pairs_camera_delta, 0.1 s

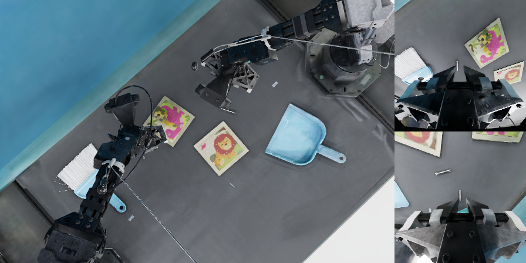R 82 -149 1398, -6 17 98, -86 -51 4, 19. L -150 36 1365, 3 9 100, 95 -32 0, 20. Camera 1396, 0 -16 -99

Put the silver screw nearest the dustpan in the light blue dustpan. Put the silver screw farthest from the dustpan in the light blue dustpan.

R: position x=+3 y=+4 z=+14 rotation rx=+0.5 ry=+1.9 rz=-0.4 grip=-5 | L: position x=-3 y=+12 z=+19 rotation rx=-3.0 ry=-0.9 rz=+0.7 grip=-6
